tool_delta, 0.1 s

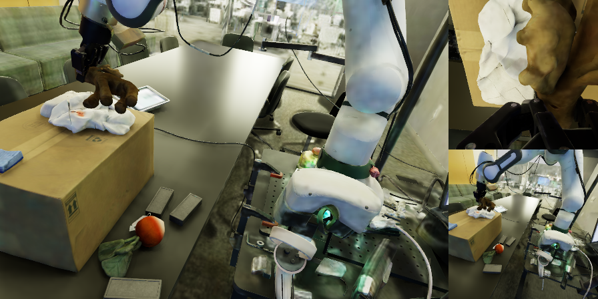R -351 267 731, -35 94 6, -14 1 -99, 32. Camera 678, 8 52 85, 99 -15 0

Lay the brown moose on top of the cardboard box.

R473535518499502499469
